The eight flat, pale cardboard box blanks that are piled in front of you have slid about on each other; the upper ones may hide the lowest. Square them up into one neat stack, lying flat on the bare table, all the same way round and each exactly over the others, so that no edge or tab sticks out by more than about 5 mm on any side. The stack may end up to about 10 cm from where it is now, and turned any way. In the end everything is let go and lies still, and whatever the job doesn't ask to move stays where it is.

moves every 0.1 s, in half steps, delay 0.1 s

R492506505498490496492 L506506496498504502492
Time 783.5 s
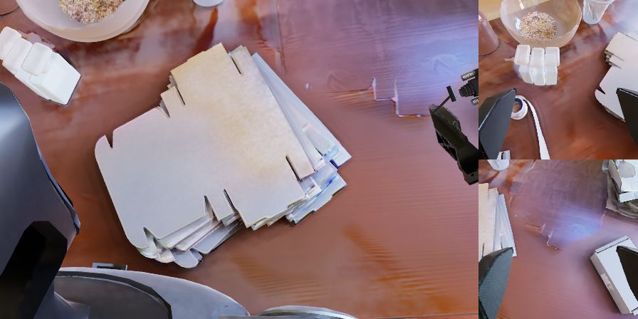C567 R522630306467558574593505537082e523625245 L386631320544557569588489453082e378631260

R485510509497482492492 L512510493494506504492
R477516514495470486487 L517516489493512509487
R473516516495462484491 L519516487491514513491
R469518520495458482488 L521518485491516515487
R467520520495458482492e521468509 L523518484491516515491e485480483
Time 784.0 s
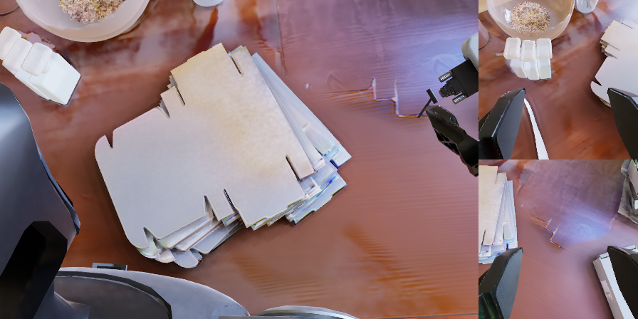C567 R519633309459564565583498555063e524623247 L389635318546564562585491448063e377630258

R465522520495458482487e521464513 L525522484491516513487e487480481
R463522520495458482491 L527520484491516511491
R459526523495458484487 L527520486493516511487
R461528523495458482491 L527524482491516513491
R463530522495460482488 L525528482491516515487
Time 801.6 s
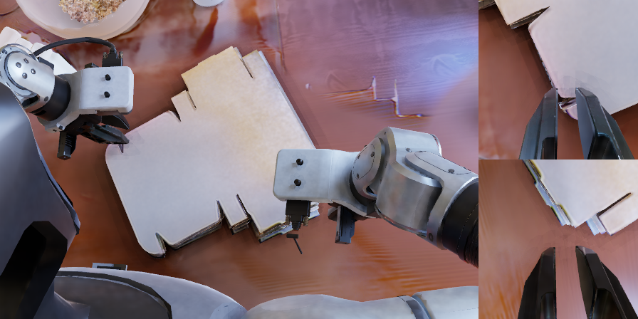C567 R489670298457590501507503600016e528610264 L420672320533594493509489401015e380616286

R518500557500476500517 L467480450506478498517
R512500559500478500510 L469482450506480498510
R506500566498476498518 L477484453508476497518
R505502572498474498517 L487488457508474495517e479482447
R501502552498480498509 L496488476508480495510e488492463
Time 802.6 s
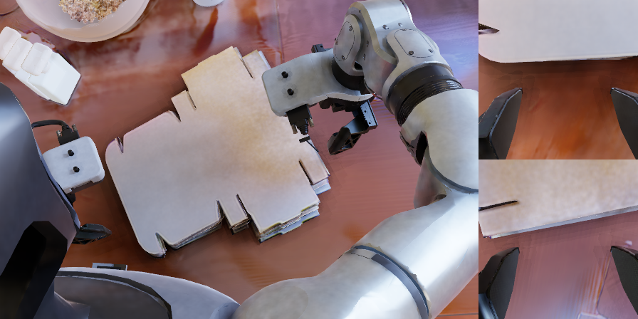C567 R483674325460591484467502594081e511617286 L415675302534594509544492411080e371616269

R475518518502470494500 L518530507504494496500
R488514505500480496500 L508524505
R496510500500490500500 L503512510
R503506492 L499504508
R495502484500498504500 L501504508
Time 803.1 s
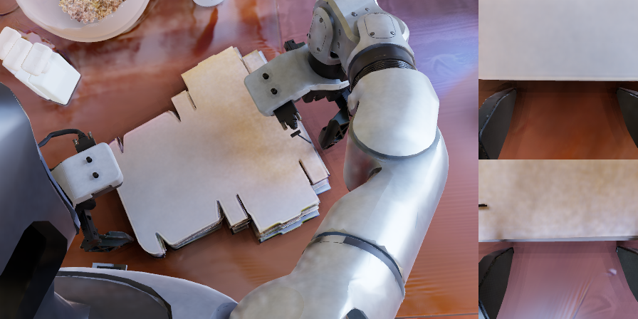C567 R480678327466592480455503589081e502618291 L417680301536593509547491412081e373621268

R488502473 L503502508
R486502467 L500502506
R482502463496500504500 L498502504
R476502466496500504500 L498502504
R478502475496500504500 L496502502
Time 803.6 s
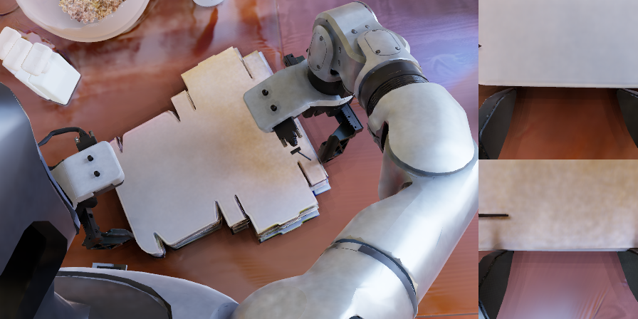C567 R479678322465592481455501589081e507619288 L418680303536592511546492412081e373621268

R477502479496500506500 L496502504500502502500
R475502480495498508500 L496502504
R475502480495498508500 L496502504
R471502480495496510500 L496502502
R467502478495494510500 L498502502498500502500
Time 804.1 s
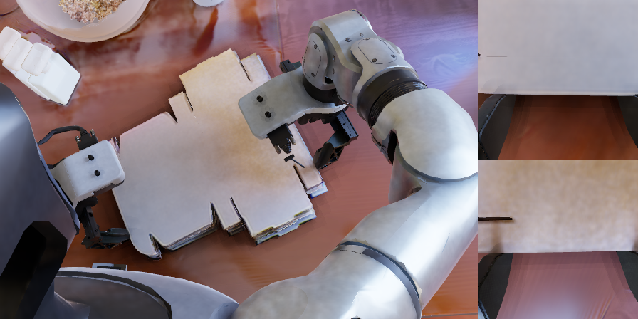C567 R478678321465592482457501590081e509619287 L418680303536593510545492411081e373621269

R469502480495494510500
R470502478495496508500 L498502502496502504500
R470502476496498506500 L498502502496502506500
R470500474496502504500 L498502502496506506500
R472500476496504502500 L500502504498510504500
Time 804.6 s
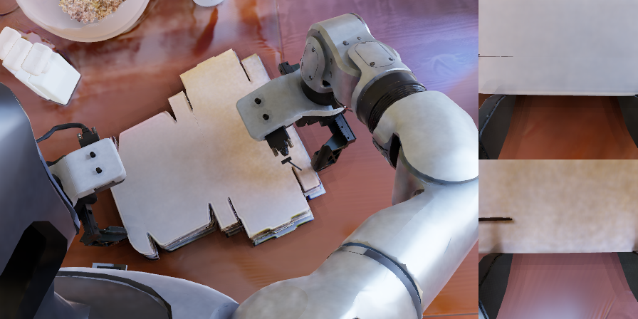C567 R478678320466592483459502591082e510619286 L417680303532594508543492410081e374621271

R472500476494504504500 L502502504498514502500
R474502476494504506500 L504500504500514498500
R475502480495502508500 L506500502500510496500
R475502482495500508500 L508500499500506496500
R475500482495498510500 L510500499
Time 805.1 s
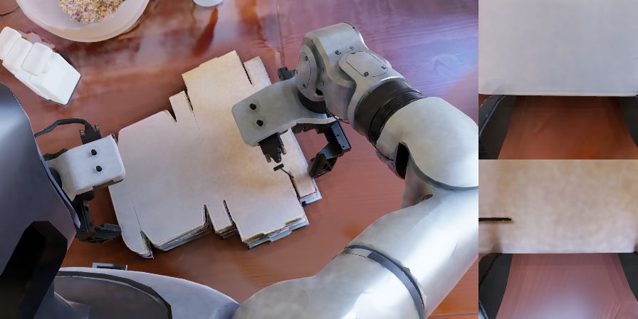C567 R477678319467593484462502593082e511619285 L416680304530595506538493408081e374620273

R475500482495498510500 L510500499
R477502483495498510500 L510500499
R475502484495498508500 L510500499
R475500484495498510500 L510500499
R475500484495498508500 L510500499
R494500494496498504500 L502498498500500498500
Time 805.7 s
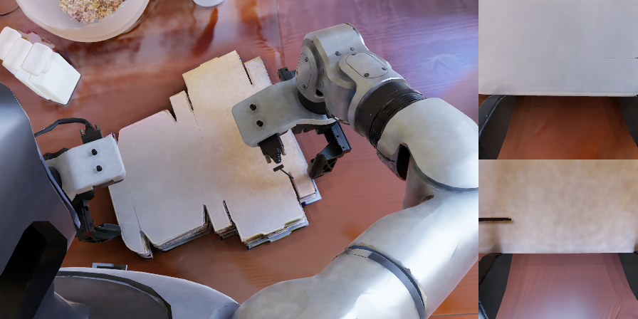C567 R477678319467593484463502593082e512619285 L416680304530595505537493407082e374619273

R512498505498500500500 L496498498498500500500
R526488496498512502484 L488480499498512500484
R535478488496526504484 L478462501498522502484
R540468467496534506474 L477448522502530502474
R527462456499534510482 L489444541504534500482
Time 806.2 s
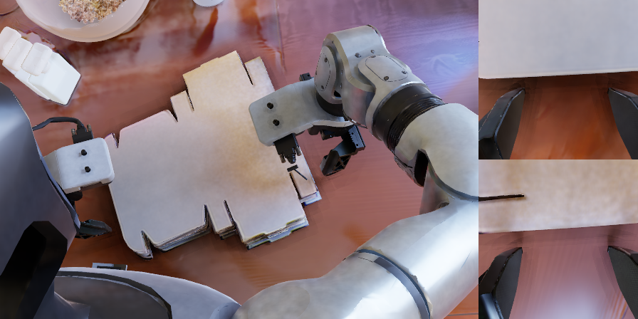C567 R484676316466593486473505596059e516617281 L413675304529596500528492404059e373615275

R517464447501530510474 L512458555502532500474
R500466446503526510482 L528472562502526502482
R497470450503522508491 L538484562500522502490
R492478444503524508483 L526494564500520504482
R486484435503524508483 L521498573500520502483
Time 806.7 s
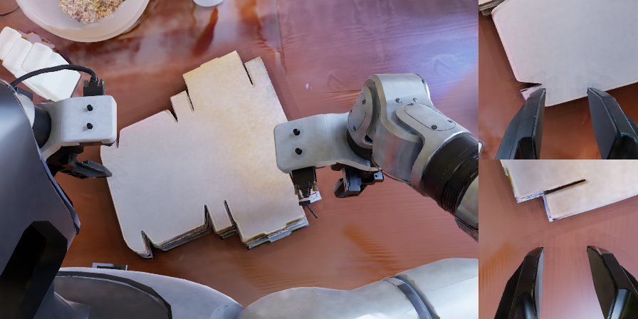C567 R489672303461592493494505600027e526613269 L420669317531595495506492400026e377614284

R486488437503522508490 L519500569502518500490
R472488440502522506482e511504451 L519498571502520498482
R460490438503524508483e503516456 L519498573502522496483
R460490446502522506495 L516494567504520496495
R453496459502524504500 L507502552504520494500
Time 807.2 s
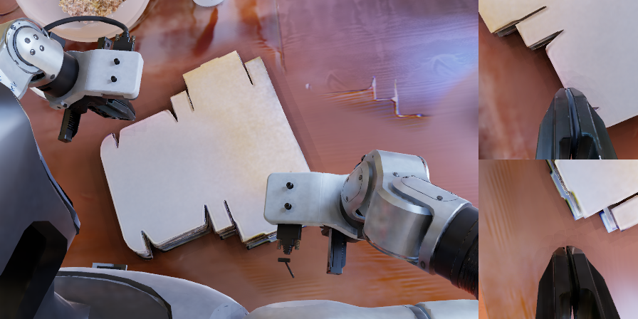C567 R484671289458591500510505599000e528614260 L425670329532594489491491401000e385617293

R437506462502526504500 L507508540501524490500
R445508463498520504500 L506504530503520490500
R458516469496520500500 L503508520503520490500
R463518478498520500500 L503510512503520490500
R457518479496520502500 L507514510501520490500
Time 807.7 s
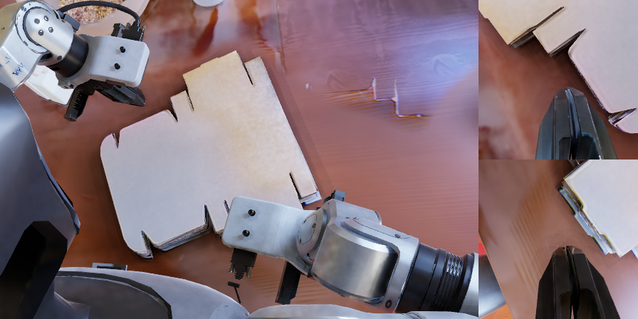C567 R471673283456589511529503596000e522625257 L427674334536592482474491404000e392619297

R475512484496512500500 L503506510501514492500
R481510491498512500500 L501504510504510494500
R484510495498514502500 L505502510504510496500
R480510497498516504500 L507504510504510496500
R486508501498514502500 L505502510504508496500
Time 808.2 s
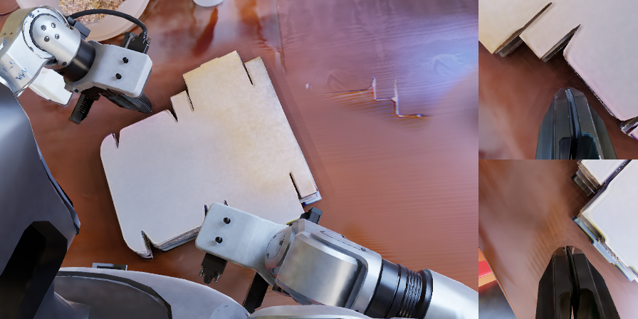C567 R466676282457589514538504592000e515633256 L427679333536590478464491407000e396621298

R488504503500512502500e486512499 L505498510504506496500
R492502499498508502500e494504502 L505494510504504498500
R491506489494502502500 L505496512
R491508489 L505500512506500502500
R491510491 L505504510506500502500
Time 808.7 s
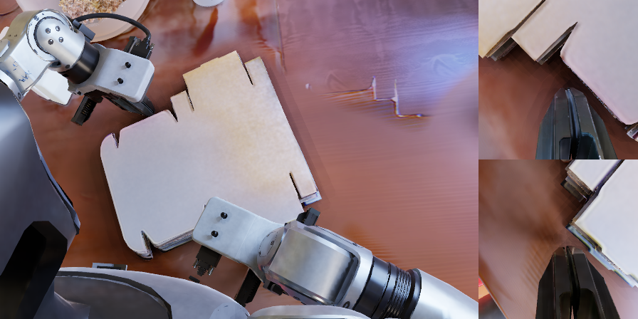C567 R466677284459590518544502590000e513635256 L427680333537590476462492408000e398622299

R491508489 L503504510506500502500
R493504488 L503504508
R499504486 L502502506
R499504486 L502502504
R499504486 L502502504
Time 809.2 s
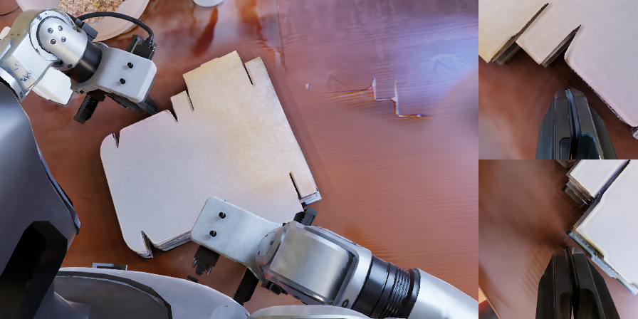C567 R464678284457589518543503590000e513635257 L428680334537590478460494409000e398622299

R499504486 L500504504
R499504484 L500504504
R499504486 L500504504
R499504486 L500504504
R497502492 L504502502500498498500
R494500498498500500500 L508500497498498494500
R490500503 L514500493497498492500
R490500505 L517500491495498490500
R494500500 L513502491495500492500
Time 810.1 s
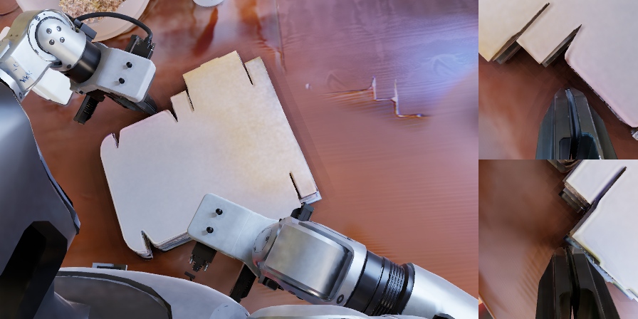C567 R463678286458589518543502590000e512636258 L428680333539590478461494408000e398622299

R494500500500502502500 L513502491
R494500502 L513502491
R494500502e505494510 L513502489
R496498500e509492509 L513502489
R494498500 L515502487
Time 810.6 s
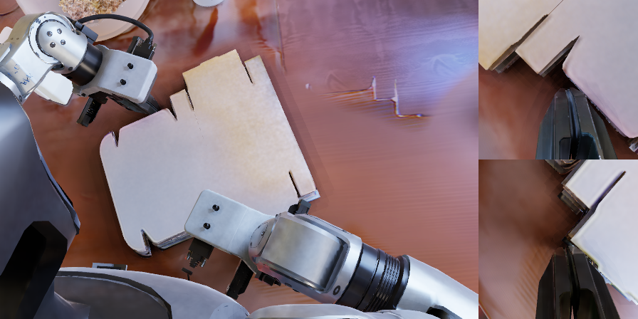C567 R463678286458589517543502590000e511636260 L429680333540589478462494407000e397623298

R494498500 L517502487496506496500
R494498500 L517502485494506496500
R494498500 L515502485494506496500
R496498500 L515502487496506496500
R496498500 L515502487496506496500
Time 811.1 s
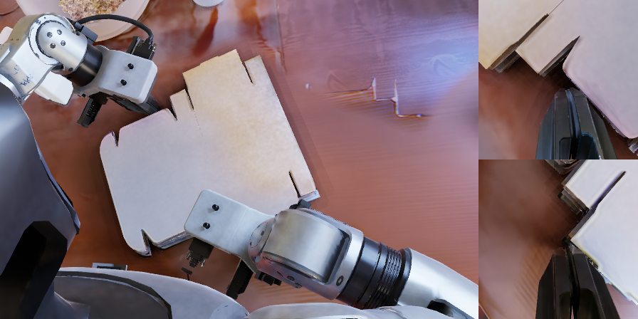C567 R463678286458589518543502590000e513635261 L429680333540589479463495407000e396623298

R494498500 L515502487496506496500
R494498500 L515502487496506496500
R494498500 L515502487496506496500
R496498500 L515502487496506496500
R496498500 L515502487496506496500
R498498498498500504500 L506500498496502498500
R500498498494500502500 L497496508498500500500
R501478492498488506500 L495480512498488500500
R505460486501478508500 L495464518500476500500
R499438488503468516514 L499442514502468498514
R495434488501466518509e552430527 L499428512504464496509
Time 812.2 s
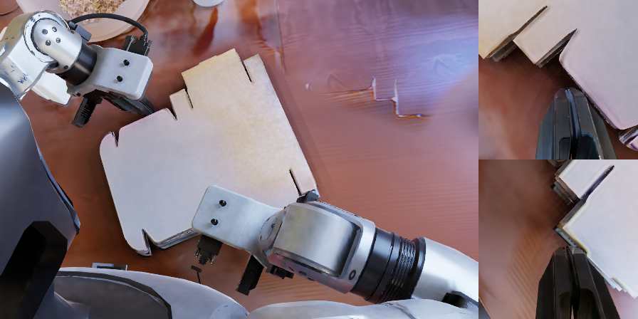C567 R466674287457589516536501593002e516630263 L427678333539589479470491405001e394622297

R507438514501466520519e556410526 L493430488502466494519
R518448525497466518513 L482438471501466492513
R505468518497476516508 L493454478503478492508
R512480533501480514516 L492462476505482492516
R519484545499480512515 L486470469505482492515
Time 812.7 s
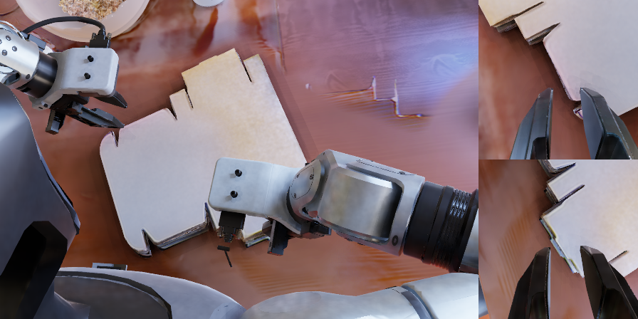C567 R470664293446584505515504599029e526614268 L422669328544589489493491401028e380615288

R536482564503478510508 L469472458504478494509
R534482566503476510516 L477468457505478492517
R538484566501476510516 L479470457507478491516
R540484568501478510509 L477470457507478491509
R540486566501478510516 L479470461507478491516
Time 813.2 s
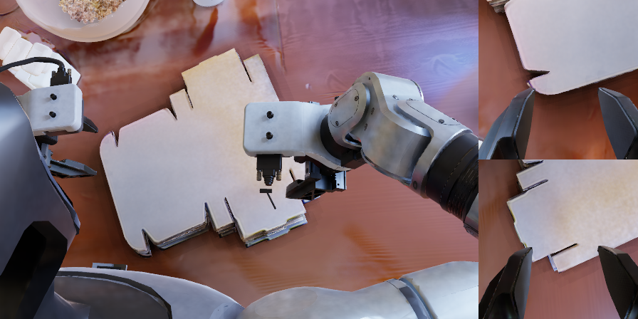C567 R478661306441580497500503600052e526610270 L413667315546589494509489401051e373608277

R538488562503478510515 L482472467509478491515
R536488556503480508509 L490474473509482489509
R526490536502486506500 L497476490509488489500
R522490529500486506515 L500480496507486489516
R520490525500486506515 L495486492505484492515
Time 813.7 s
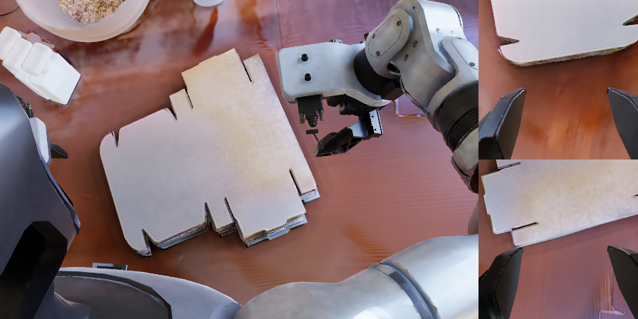C567 R485660318437577488484503599073e521613278 L408664306549587504523491403073e371593270

R518490529502486506508 L491490489504484494509
R518490523502488506500 L493490492506486494500
R515490519502490506500 L494492494504488496500
R511490517502490504500 L494492496504486498500
R511490515504490500500 L494494498502486496500
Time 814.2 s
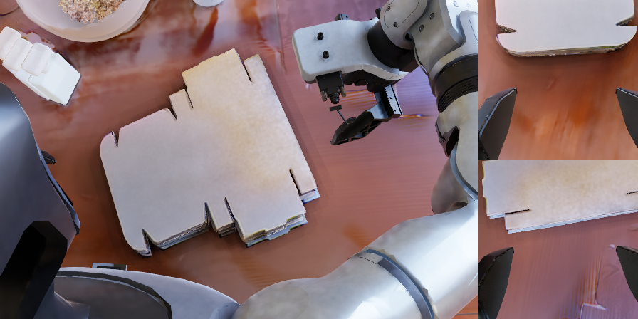C567 R488660323437575481474503597081e516614284 L406663302550586510532492406081e373586270

R509490515504488498500 L492494497502484496500
R509492513504486498500e474486530 L490496497502484496500
R507494512502486500500 L490496497504484498500
R506496504500494502500 L494496500502490498500
R504496502 L496496504502494500500
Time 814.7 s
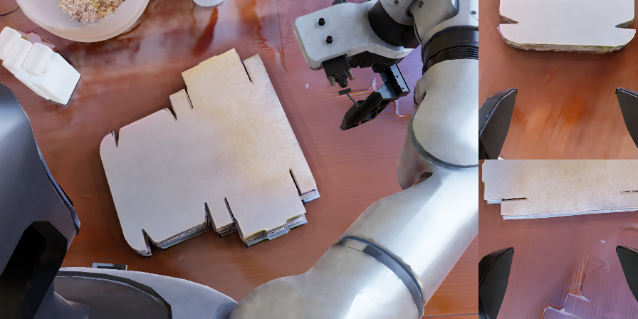C567 R489659326441577477465502594081e511612289 L405663300551585515540491409081e374583270

R502494502 L496496506
R500494502 L494498506
R496492502 L494498506
R496492502 L496498506
R498494502 L498498504
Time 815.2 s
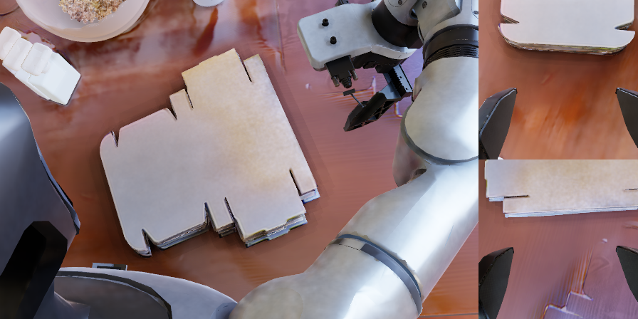C567 R489659326440577477466502594081e510612290 L405662301552584515541491409081e374583270

R500496502 L498498504
hold
hold
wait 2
R486516497504498494500 L510514503498502504500
R473532490505498486500 L522528505497504508500
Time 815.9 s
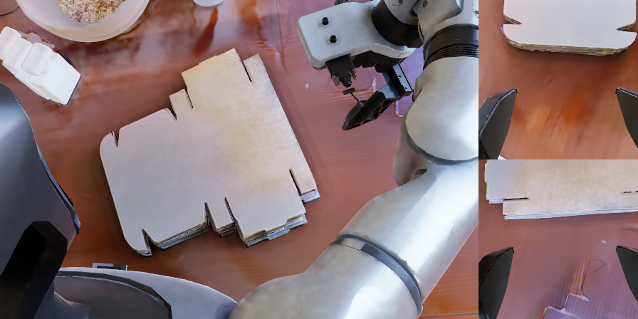C567 R489658326439577478466500594081e511612289 L405663301551585516542492410081e373586270

R463556480505494478500 L529546508495506514500
R462566476503494478500 L530550506495506514500
R473552484503496484500 L518536507497506512500
R479546485503496486500 L508532505499506514500
R483542489503498486500 L506530504499506512500
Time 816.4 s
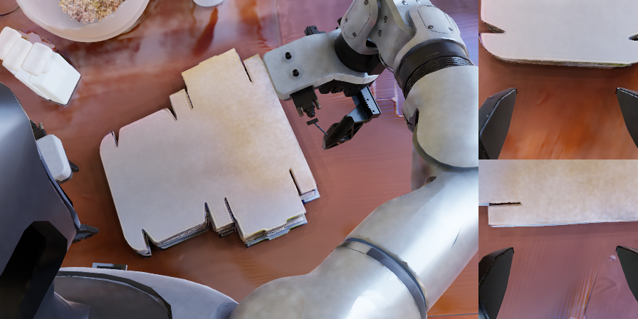C567 R482667324449584479464501593081e512613288 L411671303546588512541491409081e370598269

R485544489501498486500 L512532501499504510500
R489534489501498490500 L504526500499504508500
R489530491501496490500 L504522500497504508500
R491526493503496490500 L504518502499504508500
R493524492503498488500 L506516500498504506500
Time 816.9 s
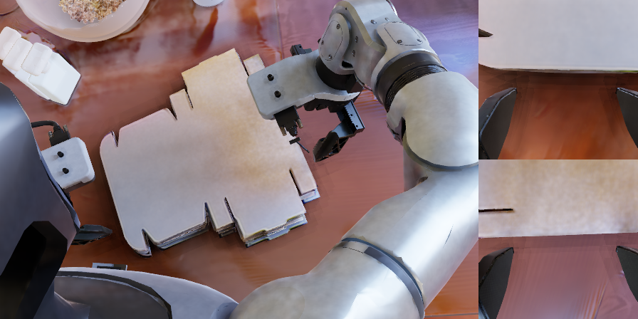C567 R479673322456587480463502593081e511615288 L413676304542590510539492408081e370607271

R493518492503498490500 L504514498498502506500
R493518492501496492500 L504512500498502506500
R494518494502498494500 L508510499
R492516495 L506510502
R496514496 L506508502
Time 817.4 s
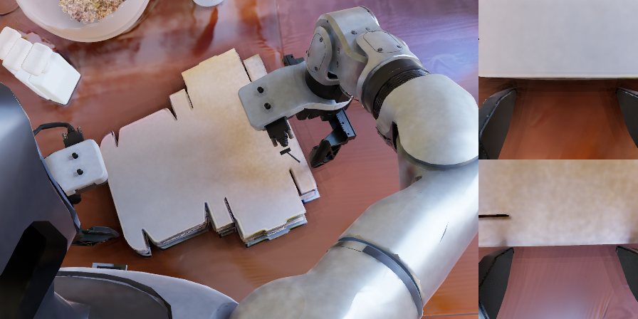C567 R478676322461590482463502593081e510615288 L414679303538592507538491408081e371611272

R493512492 L504504502
R498510494 L504502502
R500508496 L504500502
R500506496 L504500502
R498508494 L504500502
